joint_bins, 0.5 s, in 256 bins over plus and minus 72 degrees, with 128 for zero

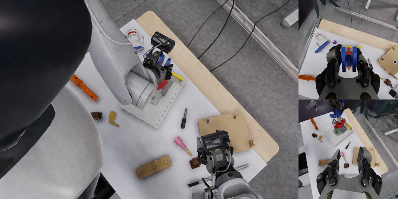R joints -92 -23 71 -105 -49 -38 6, 354 -213 235, 36 77 -52, 90 -43 0, 54. L joints 7 -82 32 -93 -107 50 76, 428 65 188, 68 22 -70, 32 -95 1, 40. Camera 142 -192 1115, 17 20 -96, 76 -65 0

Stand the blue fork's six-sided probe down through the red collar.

128 128 128 128 128 128 128 115 122 122 138 131 124 120 122 72
